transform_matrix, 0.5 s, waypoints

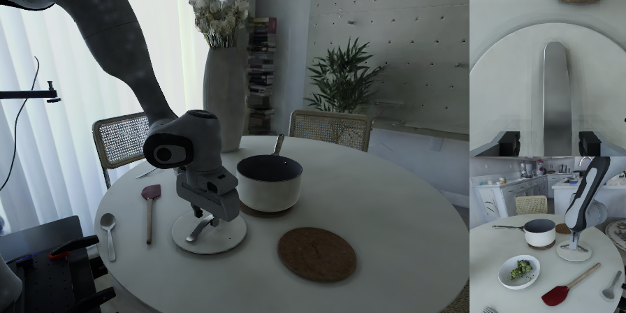R 480 -25 43, -1 1 -100, 27 -96 -1, 47. Camera 189 -600 484, 51 77 -38, 83 -56 -1
matrix: 0.964 0.267 -0.010 0.480 0.267 -0.964 0.012 -0.025 -0.007 -0.014 -1.000 0.043; gripper: 0.047

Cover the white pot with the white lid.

matrix: 0.961 0.276 -0.005 0.487 0.276 -0.961 -0.003 -0.028 -0.006 0.001 -1.000 0.036; gripper: 0.050
